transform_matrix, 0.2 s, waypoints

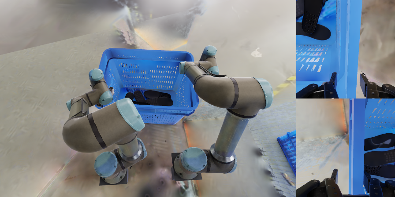R 578 -385 461, 0 4 -100, 11 99 4, 48. L 426 308 478, 1 14 -99, -99 11 0, 45. Camera -154 12 1458, 52 -2 -85, -5 -100 -1
right matrix: -0.994 0.111 -0.003 0.578 0.111 0.993 0.041 -0.385 0.007 0.041 -0.999 0.461; gripper: 0.048
left matrix: -0.106 -0.994 0.011 0.426 -0.984 0.106 0.139 0.308 -0.140 0.004 -0.990 0.478; gripper: 0.045

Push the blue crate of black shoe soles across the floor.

right matrix: -0.994 0.113 -0.001 0.576 0.112 0.993 0.048 -0.392 0.007 0.047 -0.999 0.456
left matrix: -0.100 -0.995 0.012 0.434 -0.986 0.100 0.133 0.307 -0.134 0.001 -0.991 0.476
